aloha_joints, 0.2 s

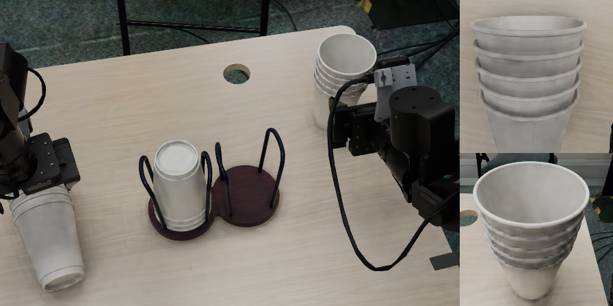R joints 20 82 34 25 18 8, 402 -217 148, 93 1 -37, 2 -100 0, 94. L joints -8 102 85 -65 -2 -19, 355 271 117, 12 2 -99, 20 -98 1, 94. Camera -94 82 819, 55 -11 -83, -19 -98 0
[-0.131, 1.783, 1.476, -1.140, -0.034, -0.336, 1.00, 0.357, 1.430, 0.599, 0.439, 0.309, 0.132, 1.00]

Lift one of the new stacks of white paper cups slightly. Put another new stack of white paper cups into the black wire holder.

[-0.132, 1.784, 1.469, -1.128, -0.042, -0.332, 1.00, 0.354, 1.440, 0.607, 0.445, 0.306, 0.128, 1.00]
